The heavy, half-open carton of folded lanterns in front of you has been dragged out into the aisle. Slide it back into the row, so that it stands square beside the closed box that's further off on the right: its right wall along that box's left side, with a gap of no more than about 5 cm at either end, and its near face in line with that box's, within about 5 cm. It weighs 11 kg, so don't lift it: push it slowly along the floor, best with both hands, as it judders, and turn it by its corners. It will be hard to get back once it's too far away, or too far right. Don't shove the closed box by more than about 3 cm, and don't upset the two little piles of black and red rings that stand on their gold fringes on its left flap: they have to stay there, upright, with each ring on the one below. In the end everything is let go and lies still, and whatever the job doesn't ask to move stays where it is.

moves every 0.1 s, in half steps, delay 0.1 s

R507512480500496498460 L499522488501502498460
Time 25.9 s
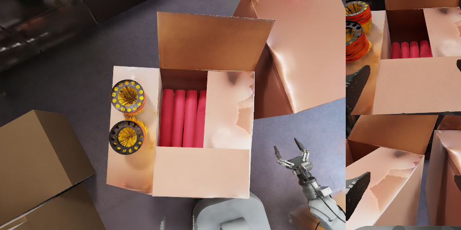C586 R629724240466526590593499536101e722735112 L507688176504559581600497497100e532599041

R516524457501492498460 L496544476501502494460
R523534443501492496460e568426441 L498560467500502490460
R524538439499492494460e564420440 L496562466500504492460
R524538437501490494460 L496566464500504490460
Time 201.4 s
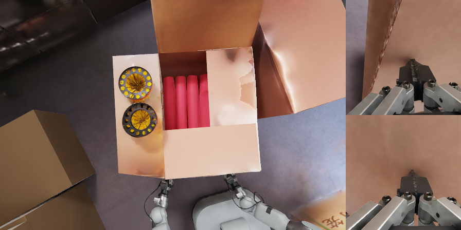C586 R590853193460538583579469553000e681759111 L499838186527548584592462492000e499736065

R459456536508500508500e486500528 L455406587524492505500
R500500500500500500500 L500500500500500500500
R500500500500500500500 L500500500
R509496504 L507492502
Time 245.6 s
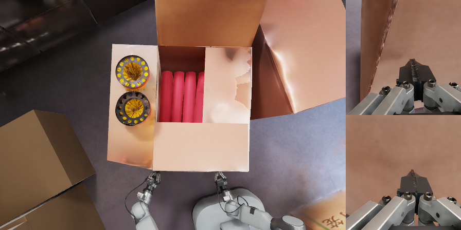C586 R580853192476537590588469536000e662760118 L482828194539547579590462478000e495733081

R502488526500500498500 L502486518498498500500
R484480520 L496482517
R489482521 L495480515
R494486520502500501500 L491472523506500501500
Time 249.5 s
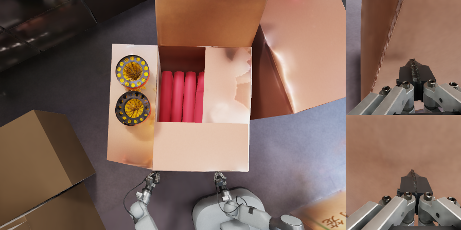C586 R578852191478537590588469535000e659760118 L481826194540546579589462476000e495734083

L501504498
hold
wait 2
R517502510 L507504502
R534504521 L513506509
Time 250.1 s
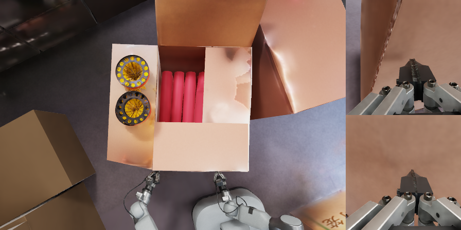C586 R577852191477537590588469535000e660760119 L481827194540546579590462477000e495734083

R527498526500498500500 L510496514498498500500
R502488524500496500500 L502486516
R487480522 L497478515
R489482521 L492480516
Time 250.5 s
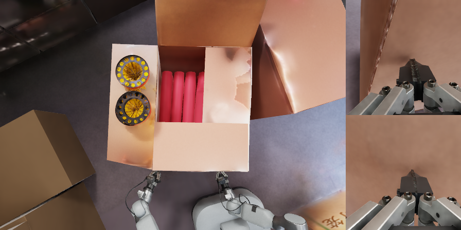C586 R580851195475537589587469537000e664760121 L482826196540548578590462478000e495733082

R494486518 L490468527506496501500
R494486518503502503500 L486456536511496502500
R489480523505502505500 L483442549515496501500
R487474530505502505500 L478426563518494500500
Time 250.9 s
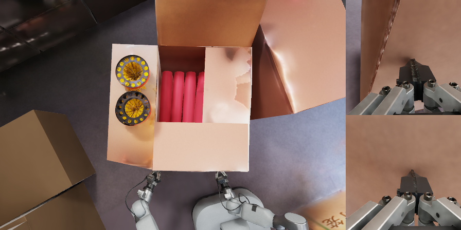C586 R579851195476537589588469537000e663760121 L482826197539548578590462478000e495733082

R478474530505502503500 L472418572520496499500
R470474530505502505500 L467412584522496499500
R470474530505502505500 L466412582523494501500
R474474529503500505500 L470414579523494501500
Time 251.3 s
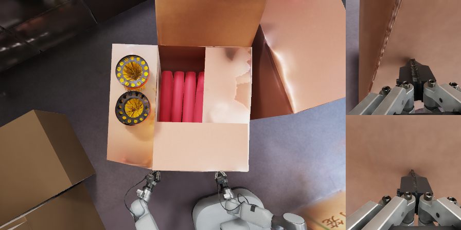C586 R578850195477537590588469536000e662760121 L482826196541548577589461477000e495733084

R500500500500500500500 L500500500500500500500
R500500500 L500500500500500500500
R499498504 L498490511
R499498504 L496490509
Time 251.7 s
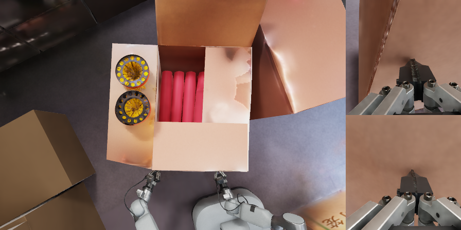C586 R578850195476537590588469536000e662760121 L482826197541548578589461476000e495733084

R501498506 L496492509
R501498506 L496492509
R501498506 L496492509
R501498506 L498490509
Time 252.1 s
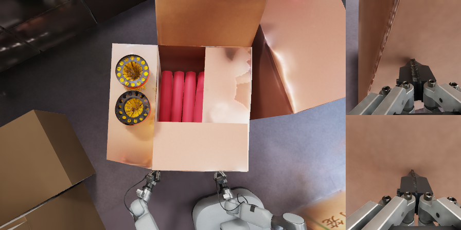C586 R577850195476537590588469536000e662760121 L482826197541548577589461476000e495733084

R501500504 L498492509
L498492507
L498492507
R501502494 L496498501
R499506488 L497504495
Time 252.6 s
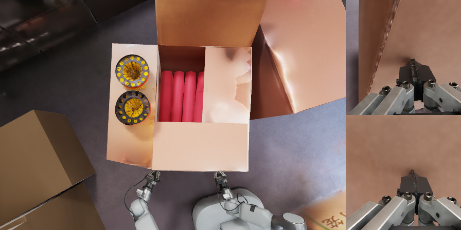C586 R577850195477537590588469536000e661760121 L482826197541548578589462476000e495733084

R498508484 L496506491
R498508482 L495510487
R496506482 L498514482
R496506482 L500514482
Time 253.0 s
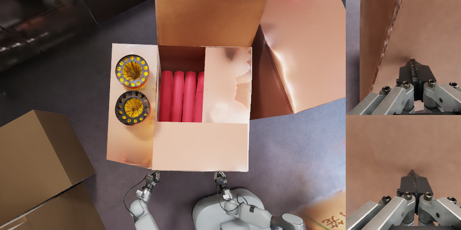C586 R578851194477537590588469535000e660760120 L481826196541546579589462476000e496734084

R493506481 L502516481
R496504482 L500514484
R497502486 L501512487
R496502493 L502508489
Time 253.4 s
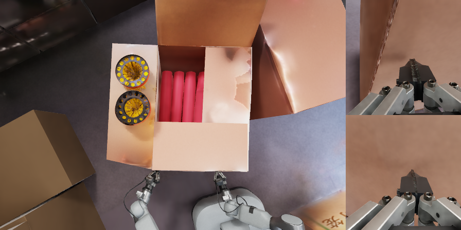C586 R577852192477537590588469535000e660760119 L481827195541546579589462476000e496734085

R496500493 L502506491
R496500493 L502506491
R497500495 L502506491
R497500497 L501504494
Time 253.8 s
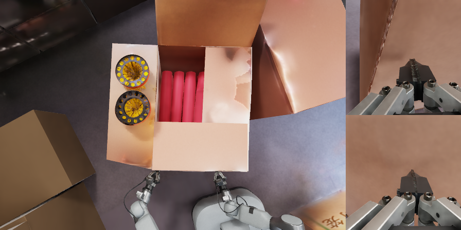C586 R577852191477537590588469535000e660760119 L481828194541547578589462476000e496734084

L499502496
hold
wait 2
R515504511 L501498506
R531510519 L503494514
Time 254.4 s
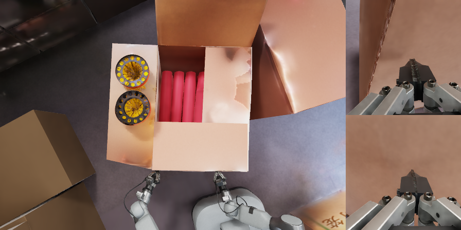C586 R577852191476537590588470536000e660760119 L481828194541547578589461477000e496734084

R524502525 L500486518500498502500
R506490523 L498482519500496502500
R487482522 L500482516
R491484521 L502484516
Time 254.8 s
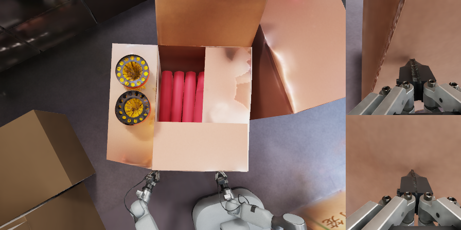C586 R579851194476537590588469536000e662760121 L481826197539548579590462478000e495733083

R494486520 L496472526504498501500
R496488517502500501500 L490458537511498502500
R493484522505500503500 L487444548516498500500
R488478528505500505500 L484430561518496500500
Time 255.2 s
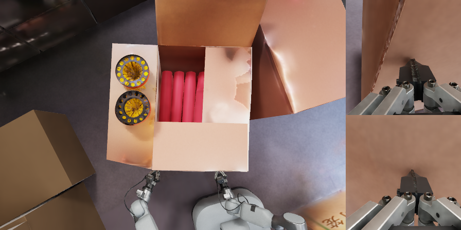C586 R578850195476537590588469536000e662760121 L481825197539548578590462478000e495733083

R480478527505502503500 L478424573520496499500
R472476527505502503500 L474416582522498499500
R474476529505500503500 L474418582523496501500
R474476529503498505500 L474418580521492501500
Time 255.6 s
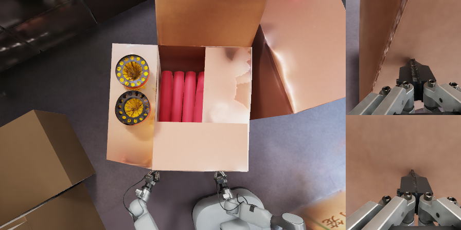C586 R578850195478537590589469534000e661760121 L480825197541548577589461476000e495733085

R481482523 L480434564517494502500
R500500500500500500500 L500500500500500500500
L500500500500500500500
R494492508 L497484515
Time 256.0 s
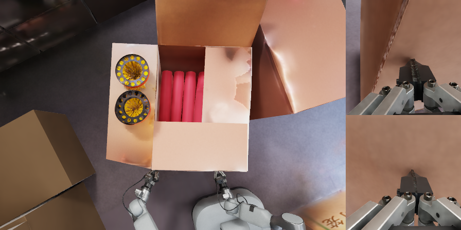C586 R577850195477537590588469535000e660760121 L480825198541548578589462476000e495733086

R494492508 L497486513
R496494507 L497486513
R500496508 L497488513
R500496508 L497488513
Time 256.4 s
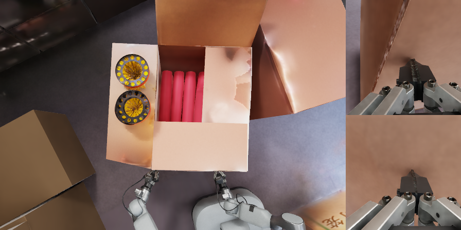C586 R577850195477537590588469535000e660760121 L480825198541549577589462477000e495733085

R498498500 L497494505
R497502495 L498498499
R495504489 L497502495
R499506486 L498508490
R503508487 L499514486
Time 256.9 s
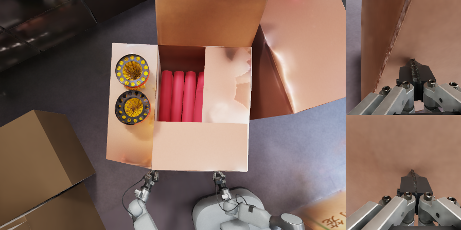C586 R576850194477537590589469535000e659760120 L479824197540547579590463476000e495733086

R501508487 L502516483
R499508486 L502518483
R499506488 L505518485
R502504493 L505514488
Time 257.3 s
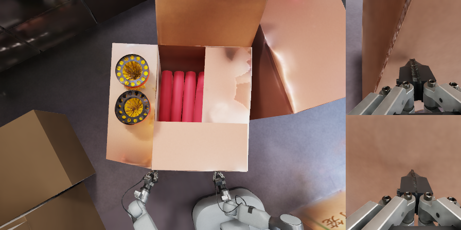C586 R575851192477537590589469535000e658760119 L478826196540547579590463476000e495733086

R501504498 L506510492
R501502498 L506510492
L506508492
L506508492
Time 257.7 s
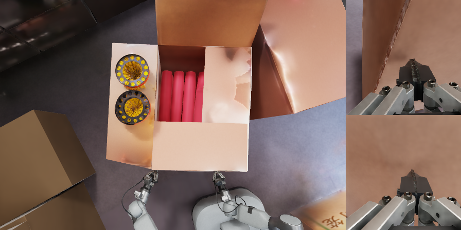C586 R576851192477537590589469535000e658760119 L478826195540547579590462476000e496733086

L504508493
L501504496
L501504498
hold
hold
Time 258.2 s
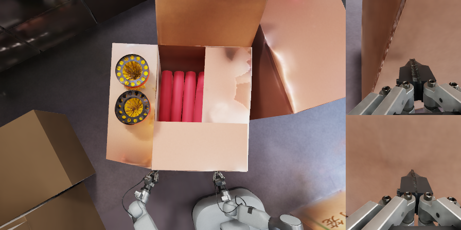C586 R576851192477537590589469535000e658760119 L479827195541547578590462476000e496734085

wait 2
R501502498 L499500496
R501502496 L500500492
R519498491502502501500 L501518485500488500500
R534496488505504503500 L496532484498474500500
R544498487506504501500 L509542486498472500500
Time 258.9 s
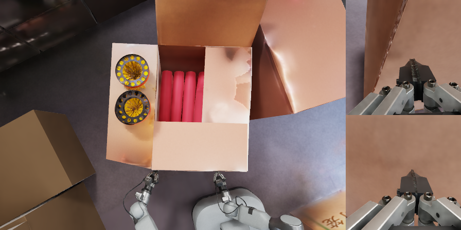C586 R579851190478535591589469533000e660760118 L478831193532548581592462486000e497735081

R542498494506502501500 L511538495500474500500
R541496499504502501500 L511538502500472498500
R541496500504504501500 L508538500500472498500
R538494497507504502500 L508538500500472500500
